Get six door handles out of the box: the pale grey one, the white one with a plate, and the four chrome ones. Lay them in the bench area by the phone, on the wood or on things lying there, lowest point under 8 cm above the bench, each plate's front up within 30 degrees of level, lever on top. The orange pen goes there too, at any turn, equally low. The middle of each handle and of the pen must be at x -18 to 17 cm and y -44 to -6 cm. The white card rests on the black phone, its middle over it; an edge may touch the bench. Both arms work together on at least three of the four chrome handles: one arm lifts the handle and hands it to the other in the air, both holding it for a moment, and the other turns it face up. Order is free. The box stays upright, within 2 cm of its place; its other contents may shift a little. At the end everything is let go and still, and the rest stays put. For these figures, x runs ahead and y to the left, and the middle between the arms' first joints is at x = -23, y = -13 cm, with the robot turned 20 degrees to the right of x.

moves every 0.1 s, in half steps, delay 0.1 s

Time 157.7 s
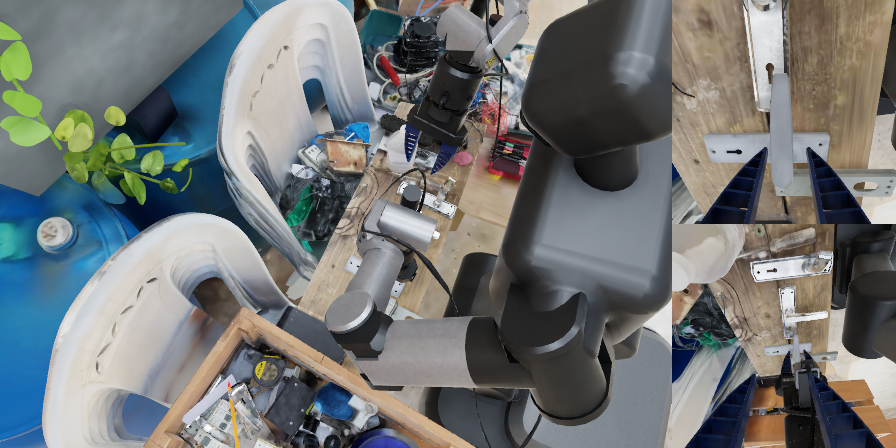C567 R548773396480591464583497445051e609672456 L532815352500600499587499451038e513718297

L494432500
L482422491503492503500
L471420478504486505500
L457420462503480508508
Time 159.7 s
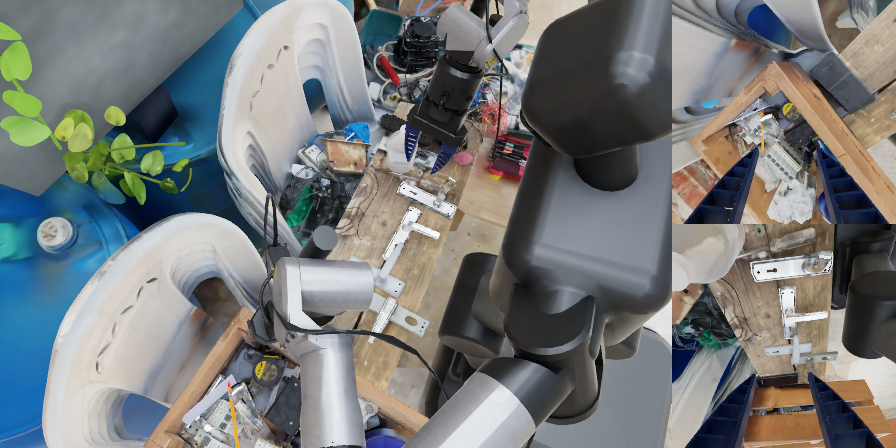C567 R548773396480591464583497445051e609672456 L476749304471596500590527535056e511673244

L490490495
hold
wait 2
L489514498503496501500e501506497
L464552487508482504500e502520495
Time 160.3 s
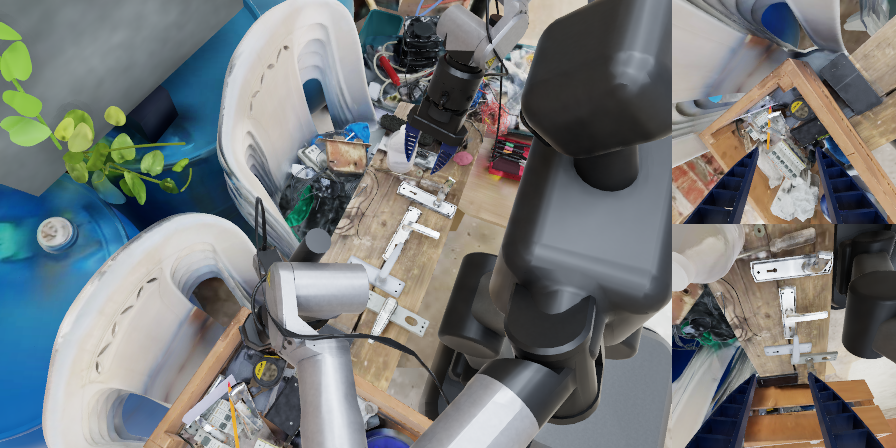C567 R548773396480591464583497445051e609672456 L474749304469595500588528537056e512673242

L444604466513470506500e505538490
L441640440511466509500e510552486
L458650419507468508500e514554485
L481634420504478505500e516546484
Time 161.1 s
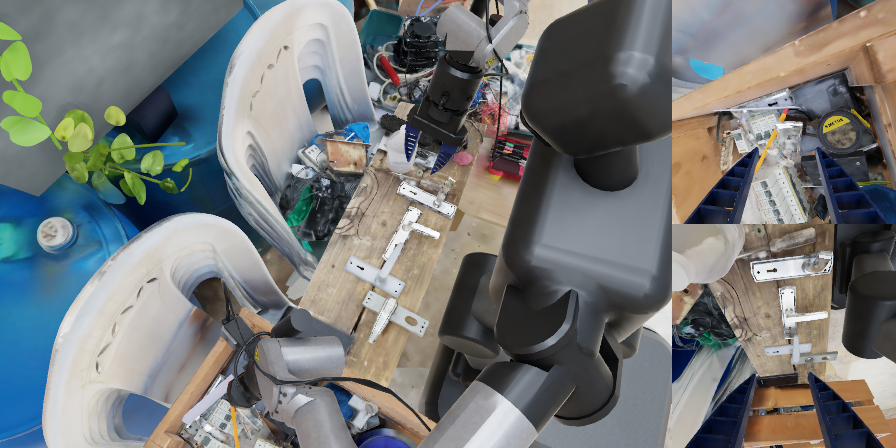C567 R548773396480591464583497445051e609672456 L461783288461592500572531562056e515685239

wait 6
L497512499501502497500
L493524498
L494524496501502496500
L495524498
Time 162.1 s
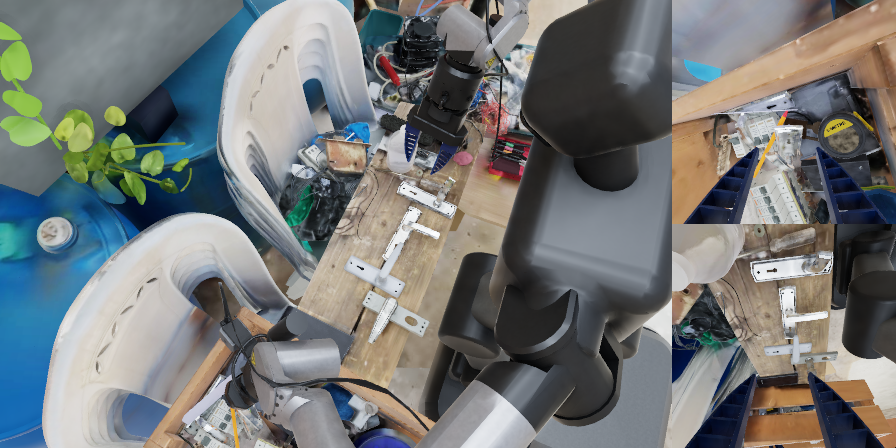C567 R548773396480591464583497445051e609672456 L460787288462593501573529561056e515686240

L490524497501500496500
L491528499501502496500
L492522496
L495524498501502496500
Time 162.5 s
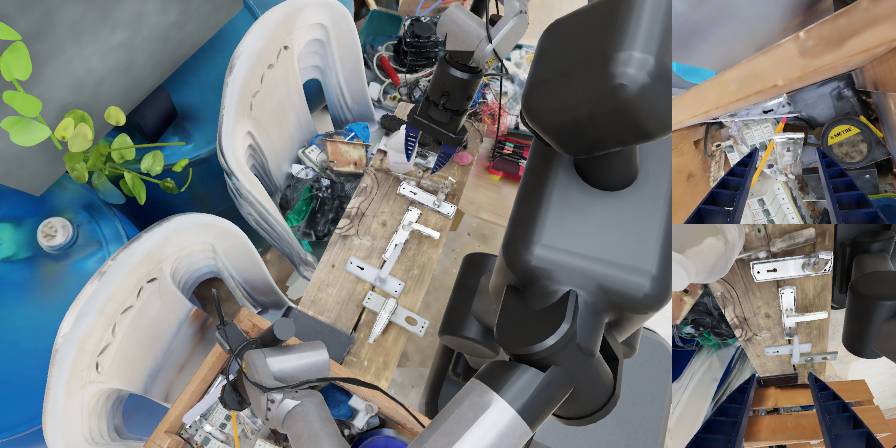C567 R548773396480591464583497445051e609672456 L458791287464593502574527561056e514689242

L493528498
L491528499501500496500
L496520499
L493520498
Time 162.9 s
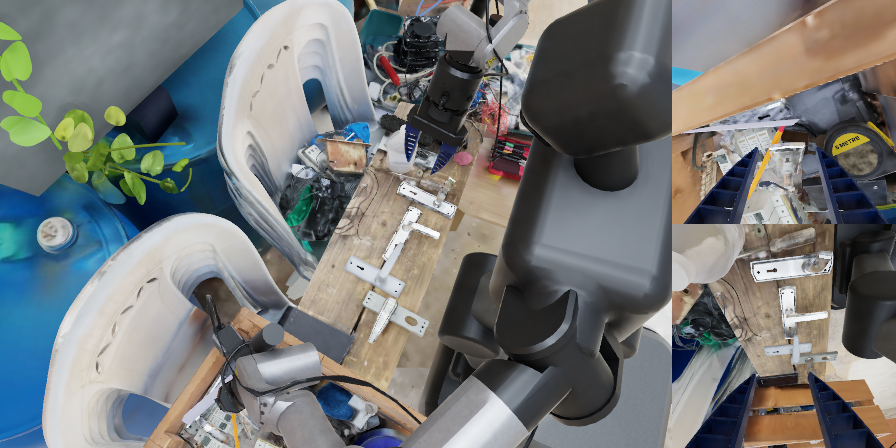C567 R548773396480591464583497445051e609672456 L456796287467594503576525560056e513692244

L492526501
L497520499
L499516498
L495516498
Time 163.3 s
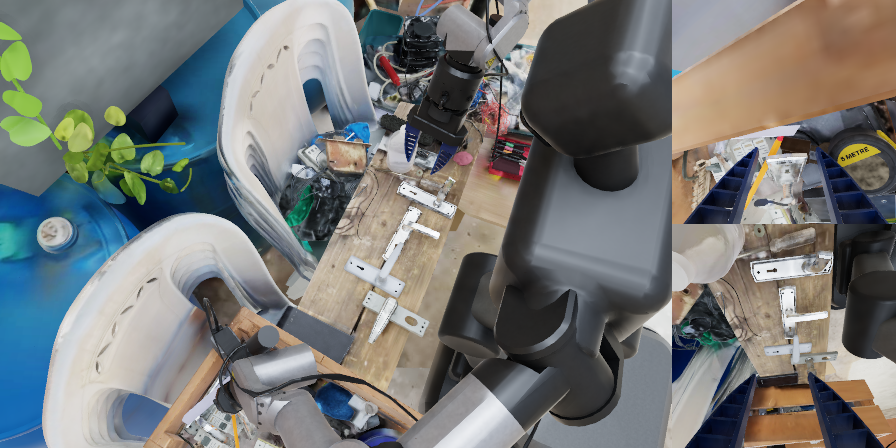C567 R548773396480591464583497445051e609672456 L455800287467594503576525561056e512694246

L500512500501502497460
L502504499501502497460
L501500497500500500460
L499500498500498500463
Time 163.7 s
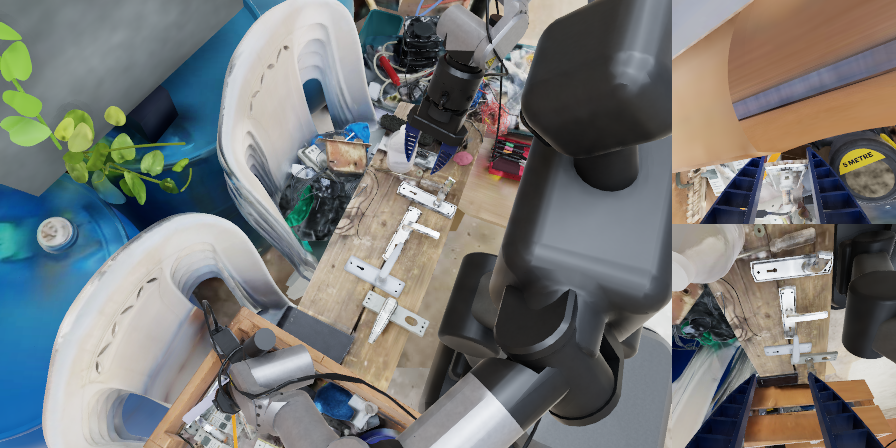C567 R548773396480591464583497445051e609672456 L454801288467594504576524560039e512695247

L501500497500500500463
L501500497500500500463
R488490489499502503500 L503488497
R476480479495502504500 L505476496
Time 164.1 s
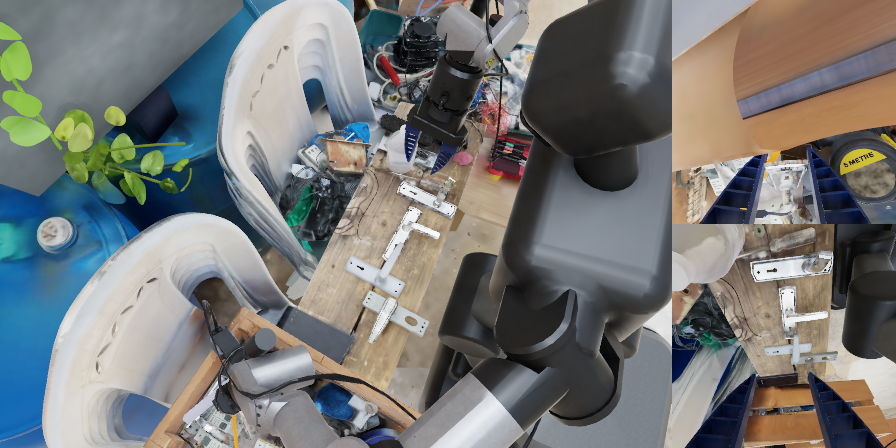C567 R547772396479591464583497444051e609672456 L455801288467594504576524560039e512694246

R473478476494500506500 L504468494
R476482481494500506500 L502468495
R481484481496500506500 L502468495
R481484481496500506500 L503468497
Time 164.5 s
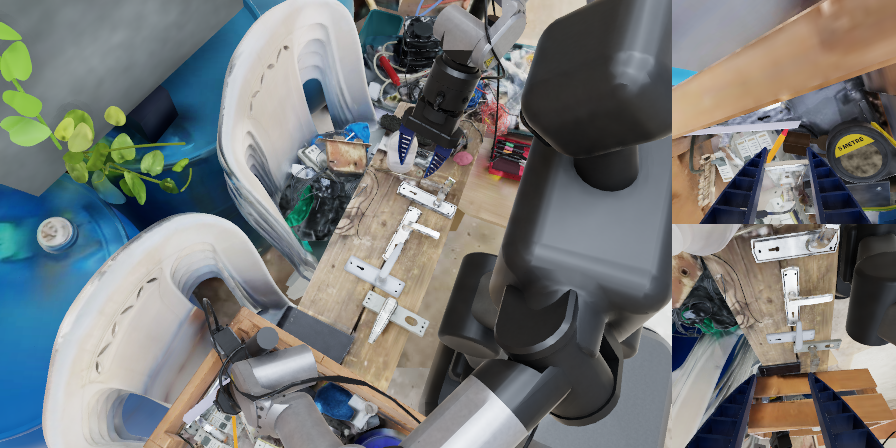C567 R543769392476589461582498443051e608672456 L456795287468595503576524560039e513691244

R485488486 L500474500
R485488488497502503506 L502474499
R485486486495502504506 L504470499
R483486482495500504500 L504468499
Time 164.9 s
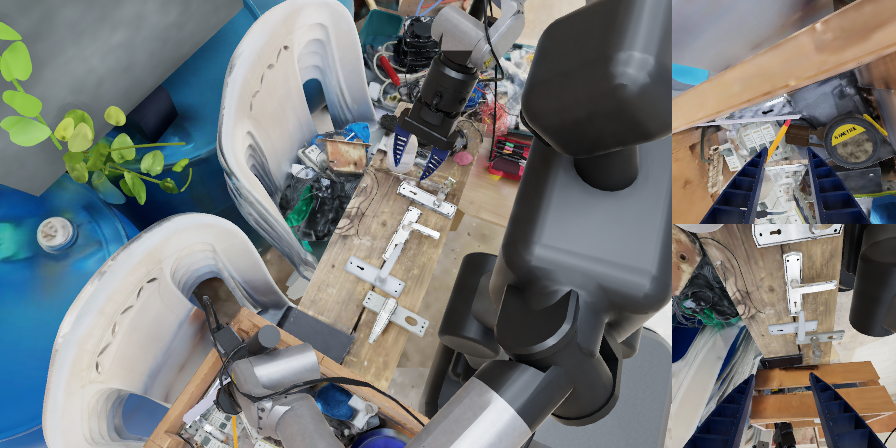C567 R540766389473587459582498443056e607673456 L457790286468595504576524560039e514687242

R484486484495500504500 L502468499
R482486485 L502468499
R482486485498500505500 L502466499
R485486486498500505500 L502472499
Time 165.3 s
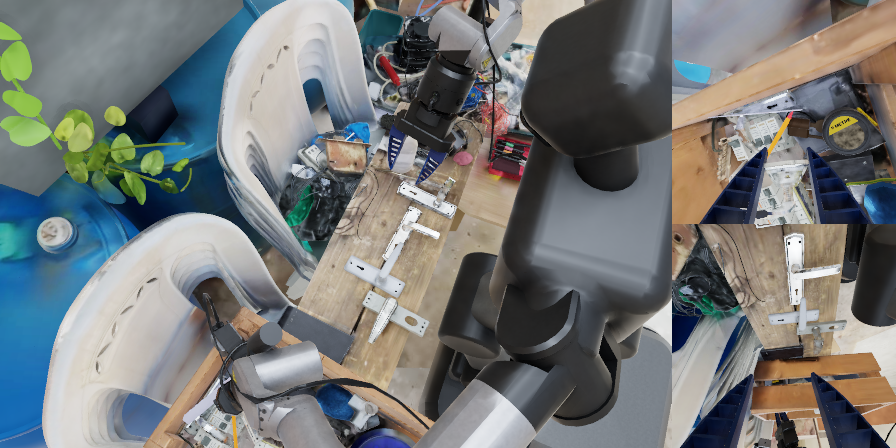C567 R537764386471585457582499442056e606673456 L458784286468595504576524560039e515684240

R487488487495500504500 L503472501
R485488486 L504470501
R483488489497502503500 L504466501
R483486489498502505500 L504466499
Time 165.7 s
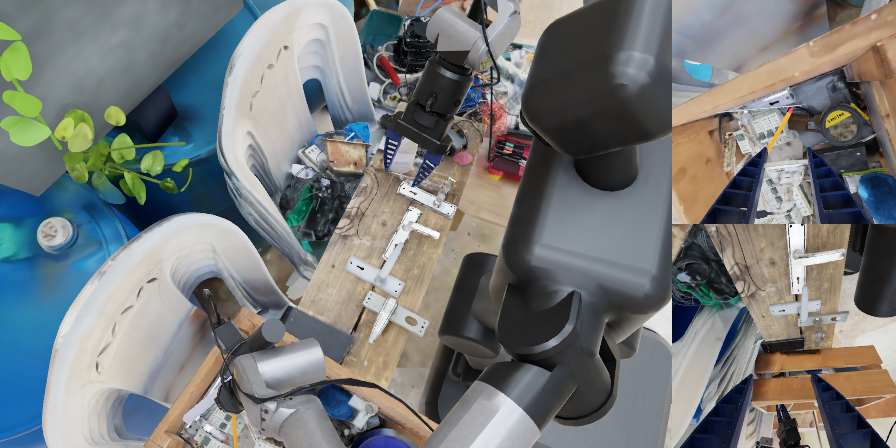C567 R535762384469584455581499442056e605674456 L460779286468595504576524560039e516680238

R485486486496500506500 L504466501
R486486484495500504500 L504468501
R485488486 L504468501
R486490490497500503500 L503472501
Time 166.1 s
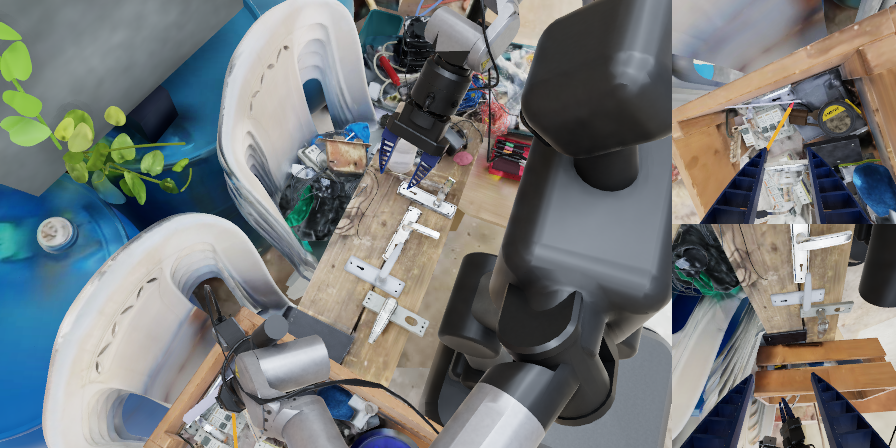C567 R532759381467582453581499441056e604674456 L461773286468595504576524560039e517677237

R487490492498500505505 L503472501
R487490492497502503505 L504470501
R488490489 L504468499
R488490489497500503500 L504470501
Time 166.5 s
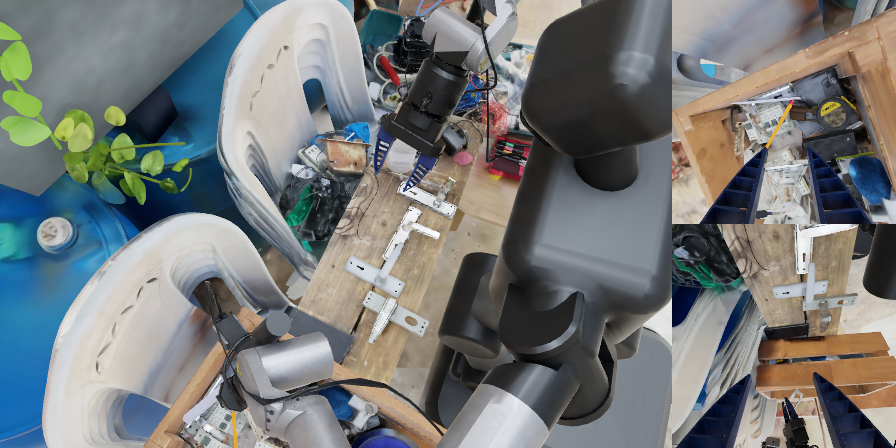C567 R530757380465580452580499441061e603675455 L462768286468595504576524560039e518674236

R489490491 L504472501
R490492491499500503500 L503474501
R491494492 L502476499
R491494492499500503500 L503478501
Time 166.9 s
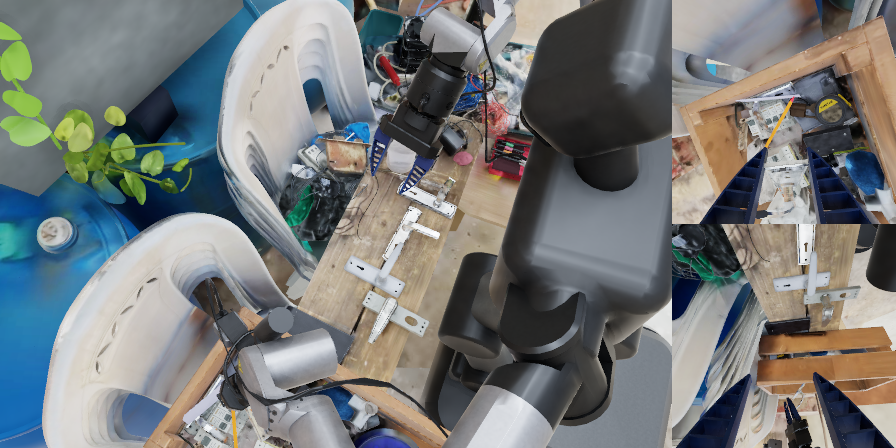C567 R528756378464579451580500441061e602676455 L464764286468595504576524560039e519671235

R492494494 L503482501
R494494494497500503500 L501482502
R494492494 L500484500
R494494494 L500484500
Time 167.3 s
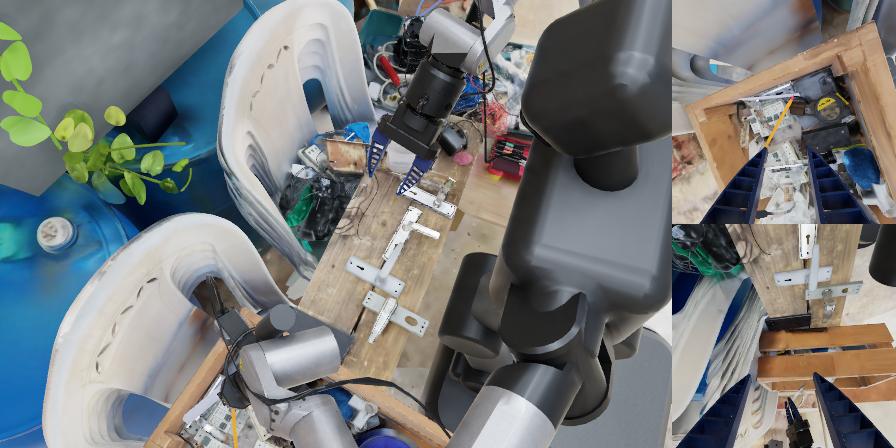C567 R527755377462578450580500440061e602676455 L464761286468595504576524560039e520669234

R494496494 L502486499
R494496494499500503500 L502486499
R494494496 L500486500
R494494496 L500486500
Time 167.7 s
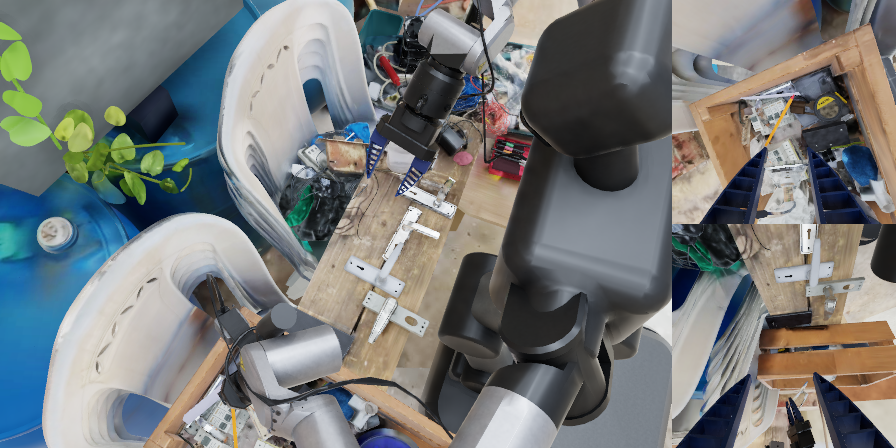C567 R526754376462577449580500440061e601676455 L465759286468595504576524560039e521668234

R494496496 L500486500
R494496496499500503500 L500488500
R494496496 L500486500
R494496496 L502486499
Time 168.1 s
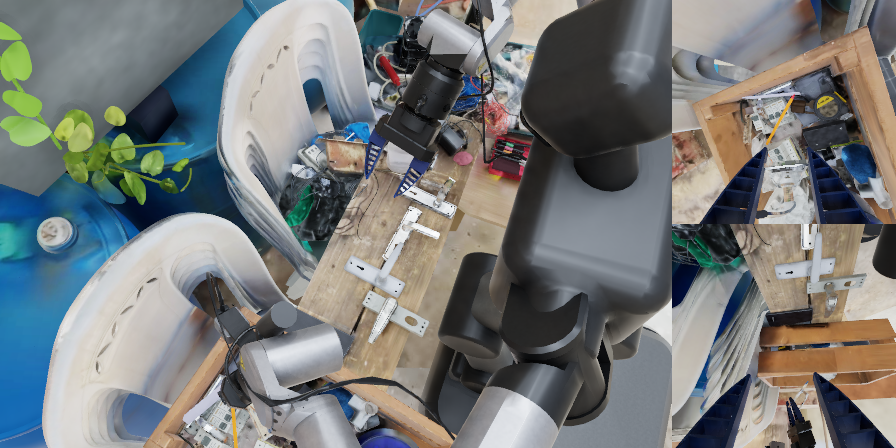C567 R525753375461577449580501440061e601677455 L465757286468595504576524560039e521667233

R494494496498500501500 L502486499
R494494496 L500488500
R495496498 L500490500
R496498499 L500494500
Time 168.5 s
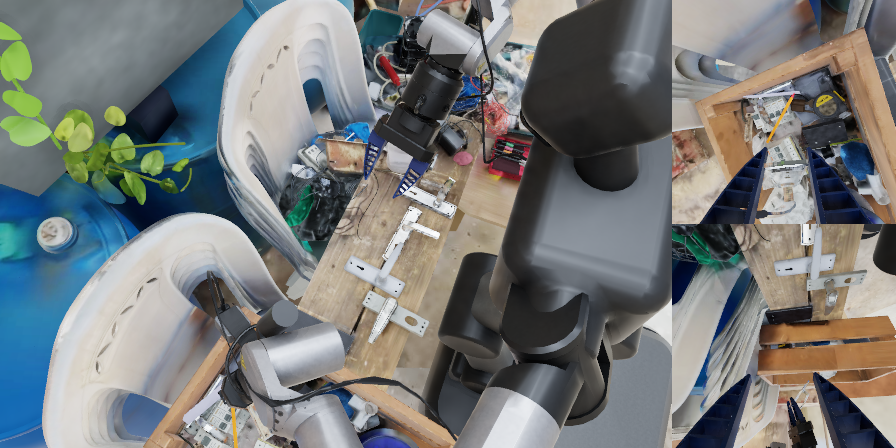C567 R525753374461576448580500440061e600677455 L466756286468595504576524560039e522667233

L500496500
L498496501
L498496501
L498496501
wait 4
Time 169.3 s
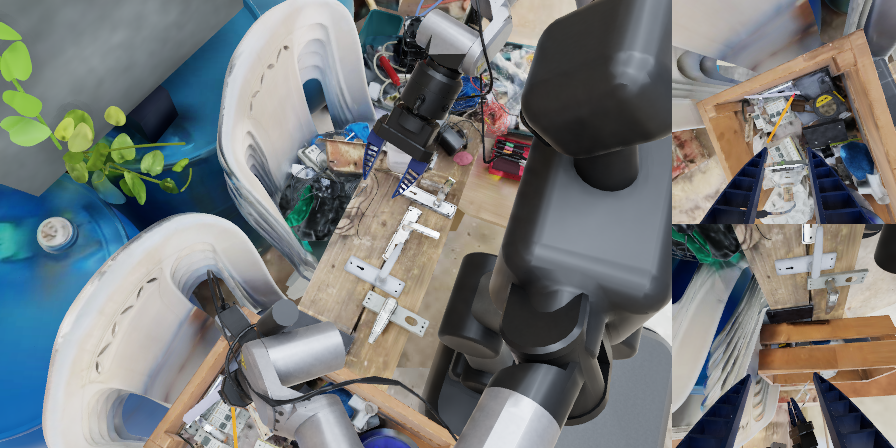C567 R524753375461576448580500440061e600678455 L465755286467594504576524560039e521667233

hold
R495502491497500503500 L499494509500490500490
R488502483496502506500 L498488520502480499490
R490504482495502504500 L498486532506480500490
R493502486 L498486530507480502490
R492502490496500501500 L499486528504478501490
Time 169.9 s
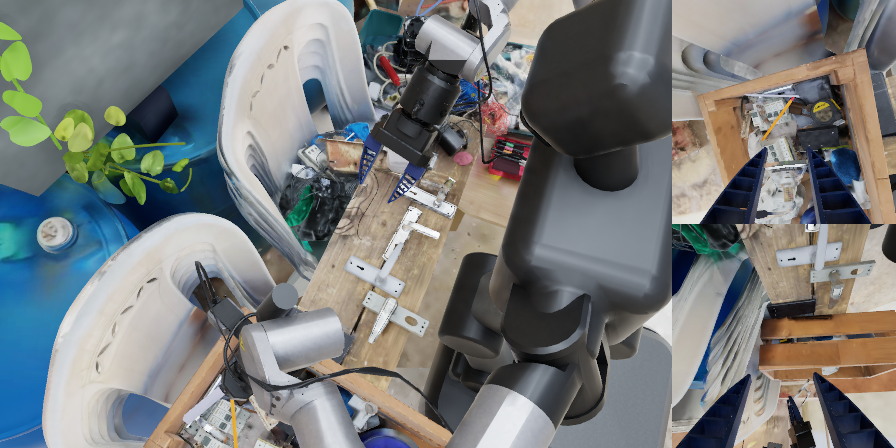C567 R522753372458574447580501439061e599680455 L465753290467594501566522572039e518668236

R492502490 L500486530504478501490
R492502490497502503500 L498486530504478501490
R494504489 L499486528504478501490
R497502491 L500490523504486501490
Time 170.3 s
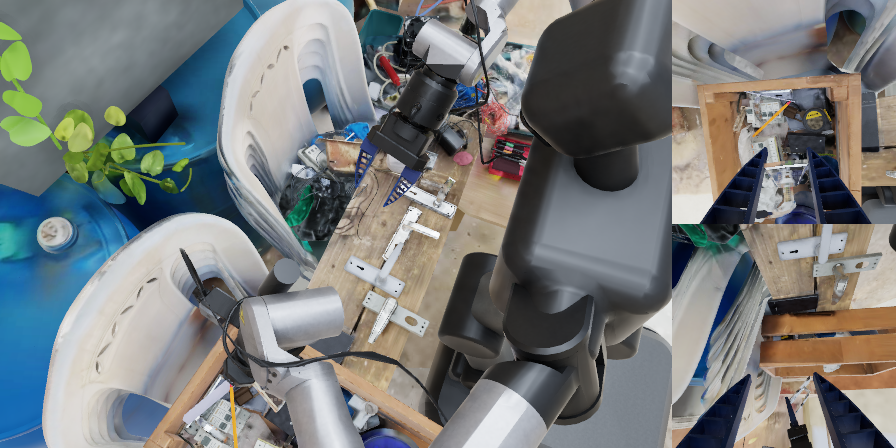C567 R520753370456572446579502439061e598682454 L465750295467594498552520583039e515670240

R494502487496500501500 L501492523504486501490
R489502487495500504500 L504490524504478501490
R491504486495500504500 L504488530507476502490
R495504491 L503494520504486501490
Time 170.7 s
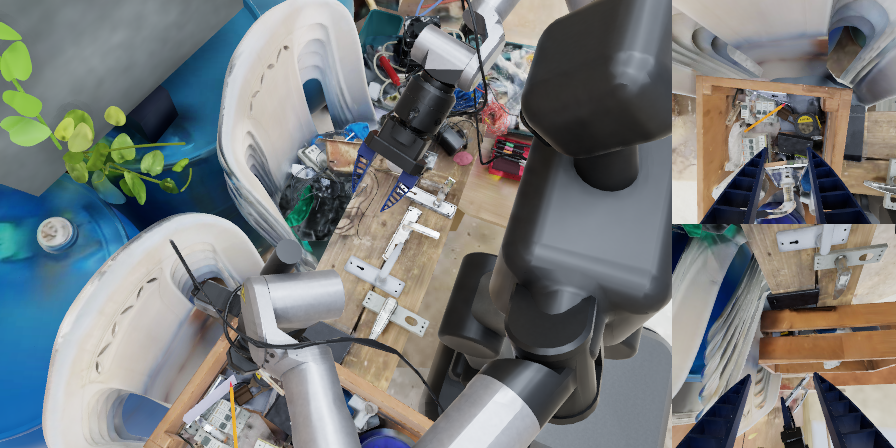C567 R518753367455570444579502439061e597685454 L466748300467594497539517590039e512671243

R494502489496502501500 L506496519503486501490
R488502485495502504500 L510496522504478501490
R487504481495502504500 L512494530507478502490
R487504481495502504500 L515496526505478502490
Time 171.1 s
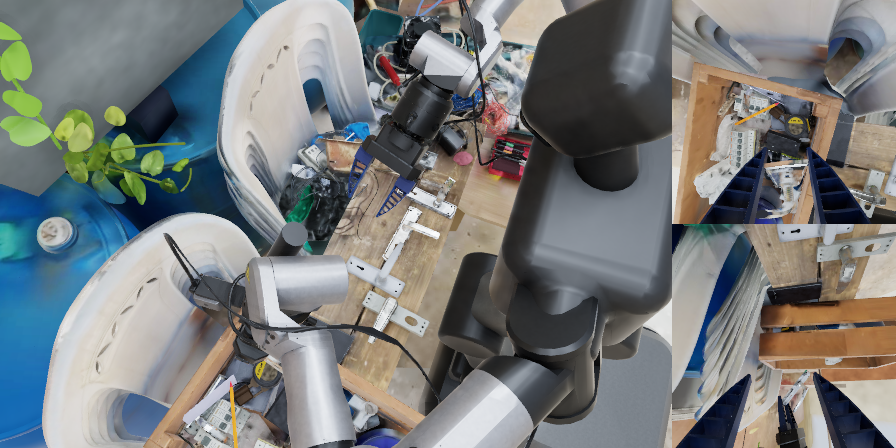C567 R516754365453567443578503438061e596688453 L467747304467594495525514596039e509673247

R487504481495500504500 L518498528505478502490
R487504479493500504500 L520498527505478502490
R492502488 L512498517503486501490
R494504487496502501500 L512500517503486501490
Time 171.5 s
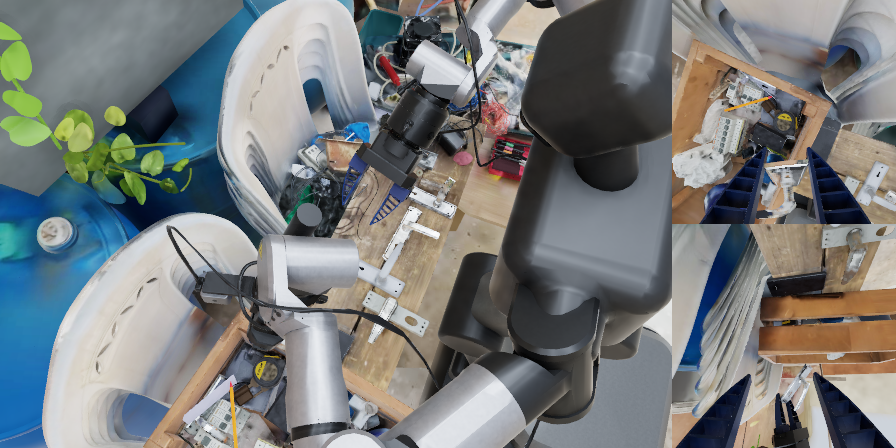C567 R513754361451564441578503438061e594693451 L471746308466594492511512599039e507674251

R488504485494502502500 L515500520505478502490
R487504479492502503500 L520500527507478502490
R492502488 L510500518504488501490
R491502486497500503500 L510502518503488501490e492490520
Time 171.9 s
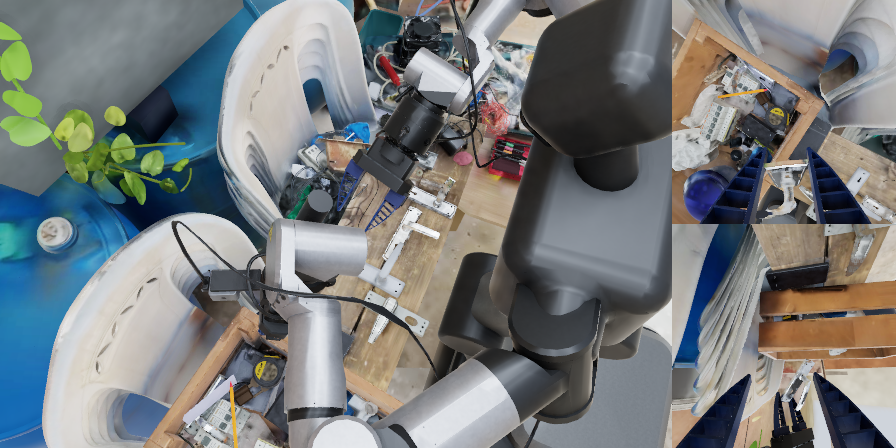C567 R511755358449561439578502437061e593697450 L473746312466594491497508600039e505675255

R486502484496500506500 L515504520505478502490e490490527
R487504479493502504500 L519506523505478502490
R487504481495502504500 L518510521503476503490
R487504481495502504500 L518512521506474504490
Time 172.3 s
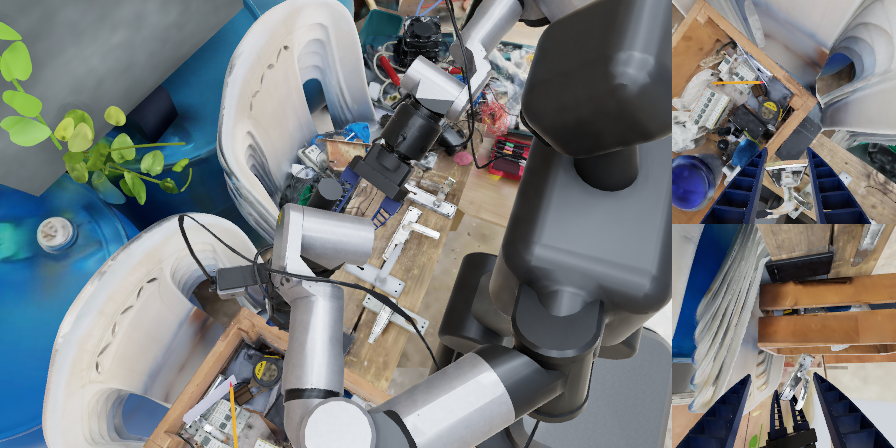C567 R508755355446557438577503436061e592701448 L476747316466593488478505598039e503675260

R488504483495502504500 L515512520505478502490e491494529
R490504482494500502500 L515512518503478503490e491490529
R488502485494500502500 L513512519504478505490
R491504486495502504500 L515514518504480505490
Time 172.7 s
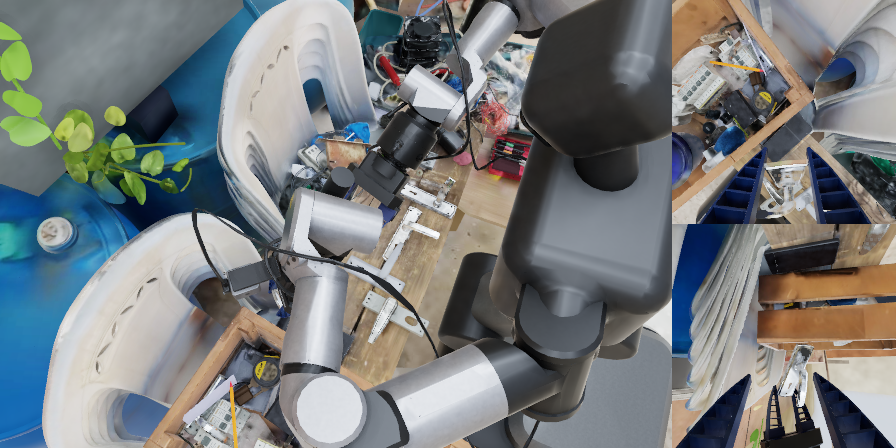C567 R505756352445554436577503436061e592705446 L479749320466593486461500592039e501675265

R497504491 L510510511503488501490
R497502492 L510510509503488501490e496486518
R493500492 L510510509503484501490e497482522
R493502492498500501500 L509508514503486503490
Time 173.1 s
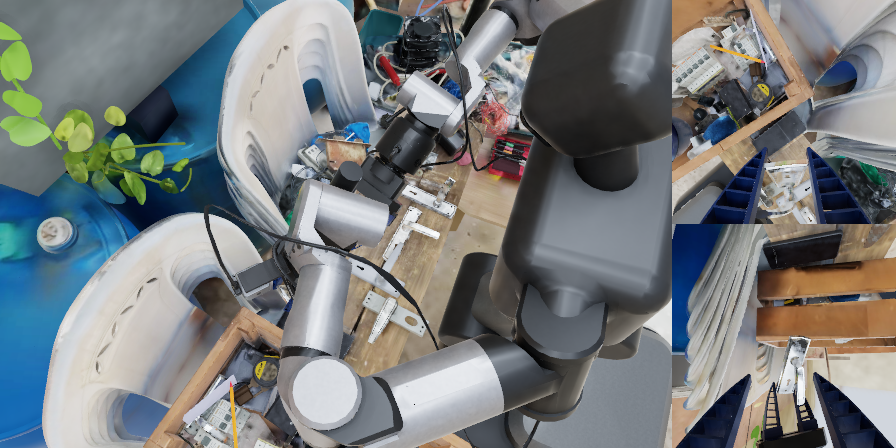C567 R504756350444552436576503435061e591708444 L481751322466593484451497587039e500675270

R493500492497500503500 L508508512503486503490
R496502493 L508508510503488501490
R498502494 L507508508501490502490e498488520
R499502496 L507508508501490502490e498482520
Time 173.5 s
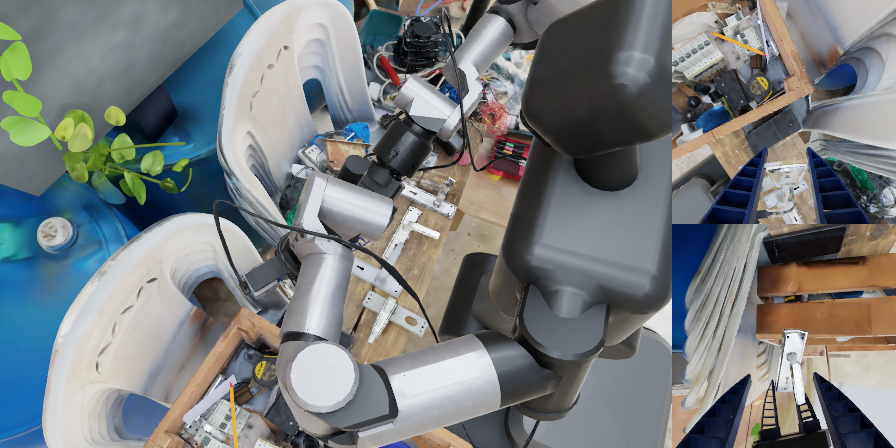C567 R503756349443550435576503435061e591709443 L482752324466592483443494582039e499674273

R499502496498500501500 L507506508501492502490
R498502494 L506506506503490501490
R498502494 L506508506503490501490
R501504496498500501500 L506508506500492500490
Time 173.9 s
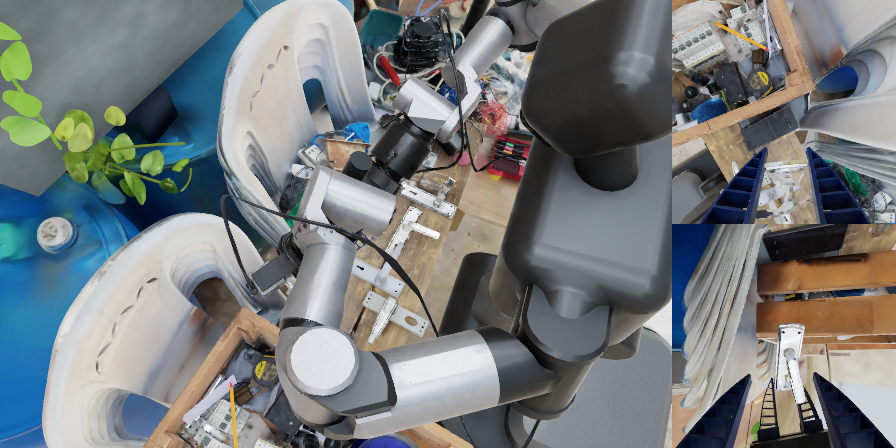C567 R502756348442550435576503435061e590710443 L483753326466592482437492578039e499672276

R499504496 L506508506500492500490e500486517
R501504497 L505506502e499482511
R500502494 L501502504501496502490
R497502492498500501500 L506506504503492501490
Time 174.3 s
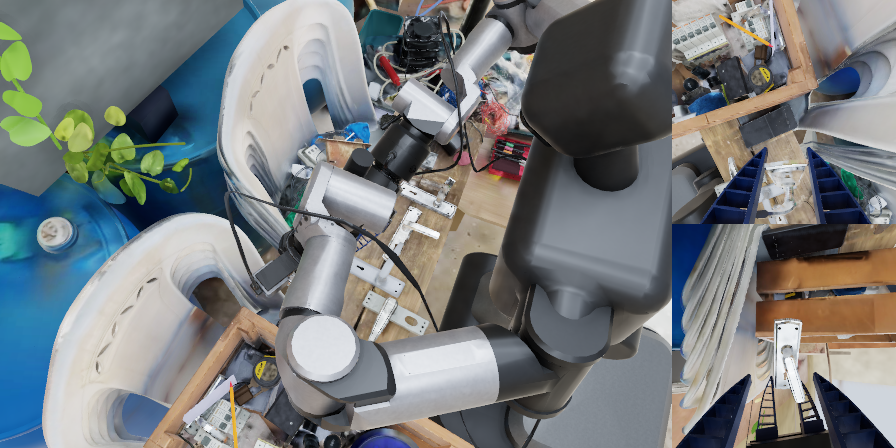C567 R502756347442549435576503435061e590711442 L484754327466592481434491574039e499671279

R495502491496500501500 L506508506503492501490
R496504493 L506508506501492502490
R497506492498500501500 L506508506501492502490e500490517
R498504494 L505506502e500486513
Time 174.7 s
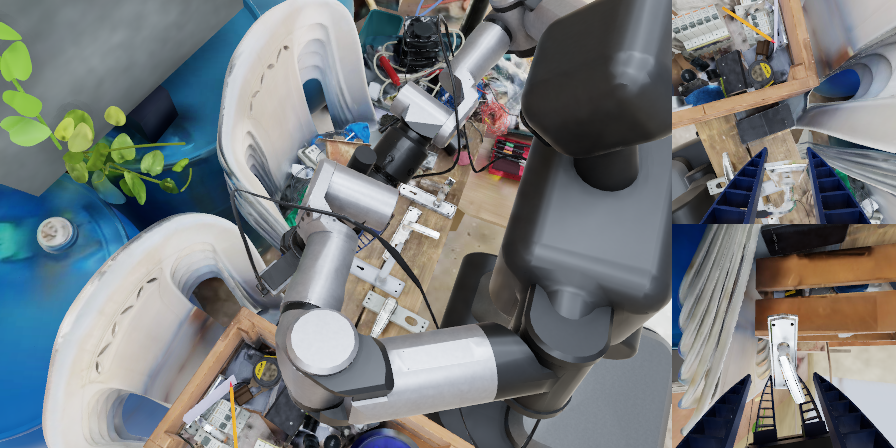C567 R500756346441547434576503435061e589712441 L485755328466592480429489570039e499671280

R501502497
hold
hold
hold
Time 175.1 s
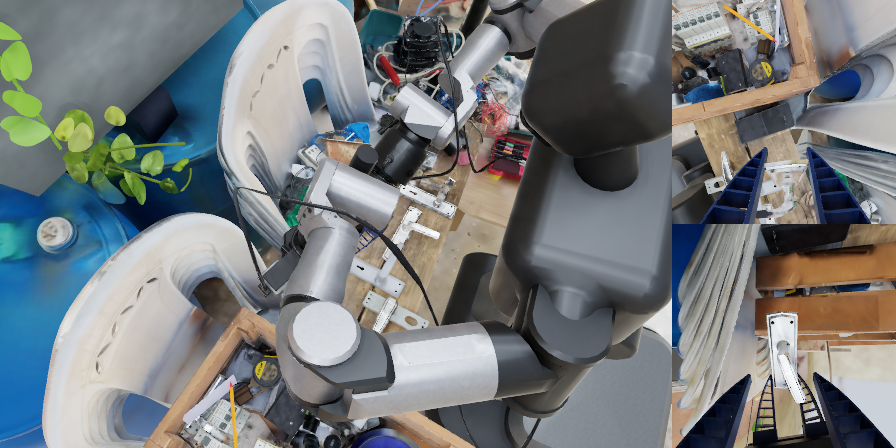C567 R500757345441547434576503435061e589713440 L485755328466592480429489570039e499670281

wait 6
R492506488499500503500
R482510479
R475516470
R470516468498500501500
R480510479
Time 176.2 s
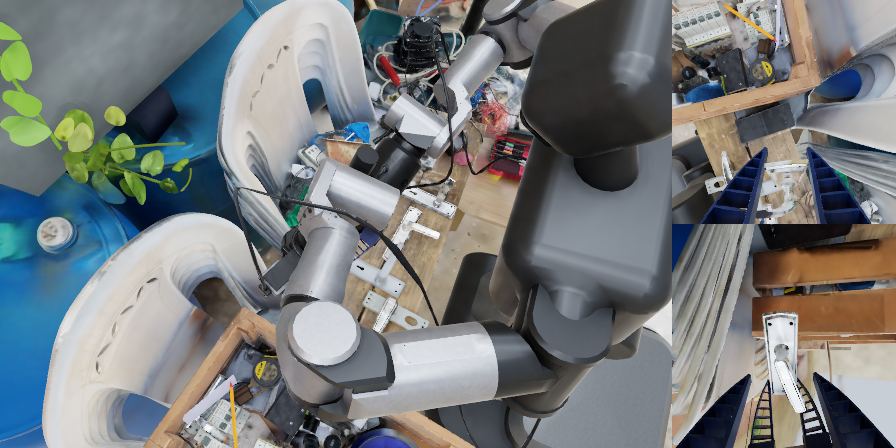C567 R496759340441545433576503435061e586716436 L485755328466592480429489570039e499670281

R483510482
R481510481
R482510479499500503500
R488508489
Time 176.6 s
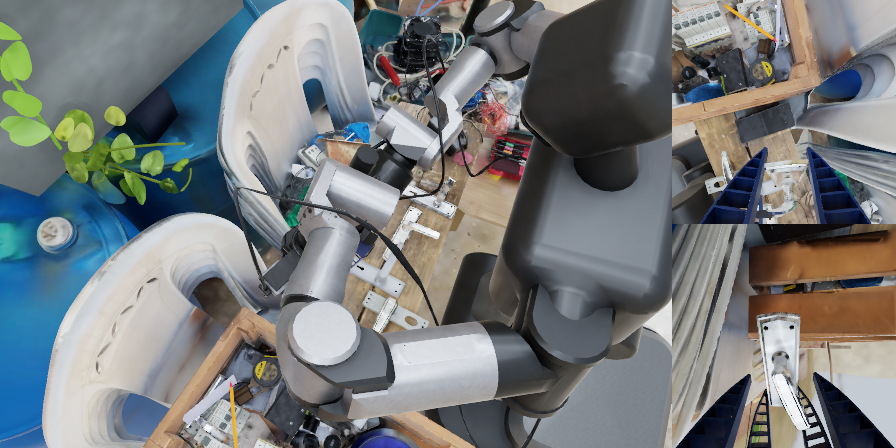C567 R493761336440544433576503435061e583719433 L485755328466592480429489570039e499670281

R490508491
R490508491
R490506489
R491506492
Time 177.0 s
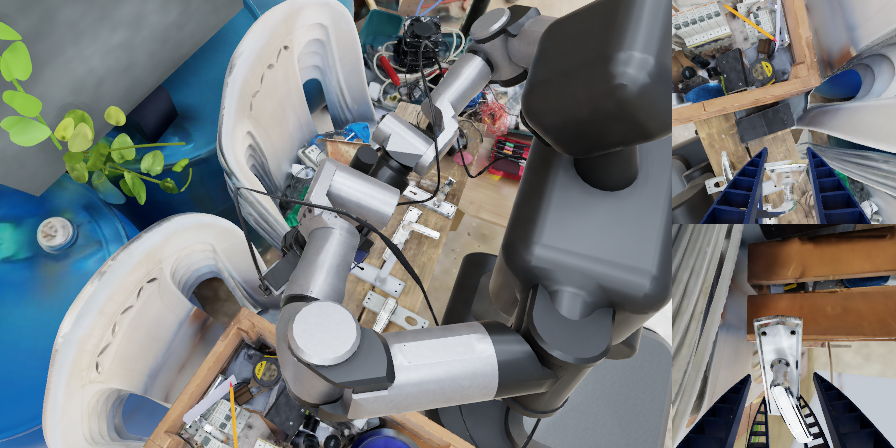C567 R492762334440544433576503435061e582720430 L485755328466592480429489570039e499670281

R494504494
R494504494
R492504494
R492504494
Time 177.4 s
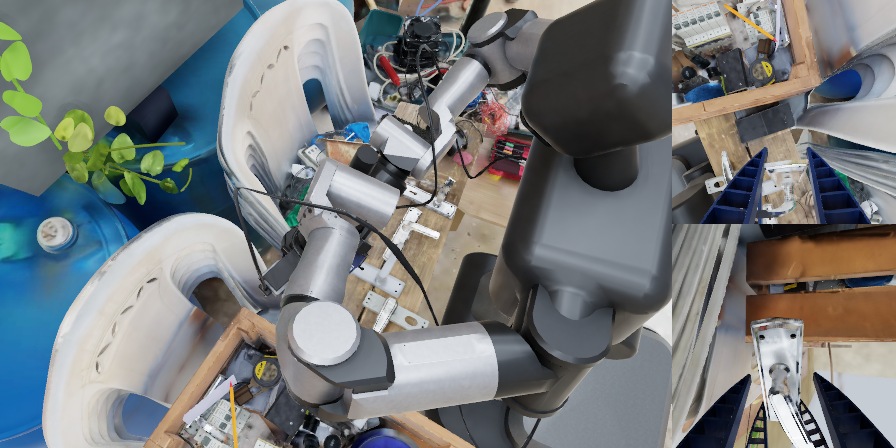C567 R490763333440544433576503435061e580721429 L485755328466592480429489570039e499670281

R494502496
R497502497500500500460
R497502499500500500460
R498500501500500500460
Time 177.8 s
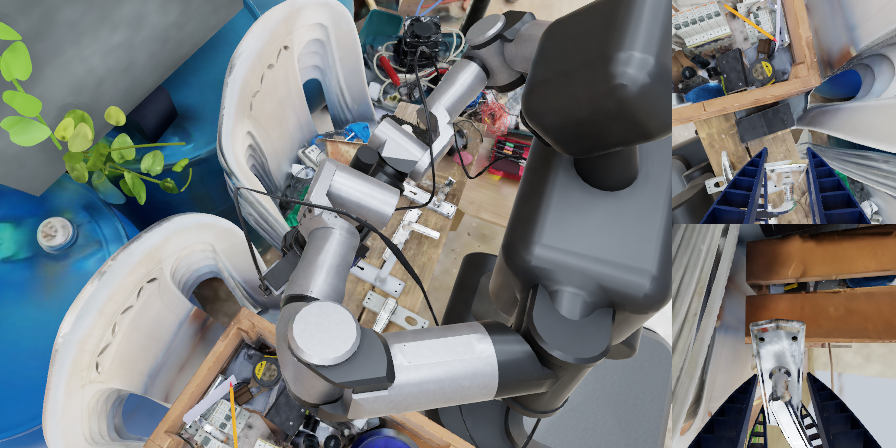C567 R490763333440544433576503435038e580721428 L486755328466592480429489570039e499670281

R498500501500500500462
R497500499500500500462
R497500499500500500462
hold
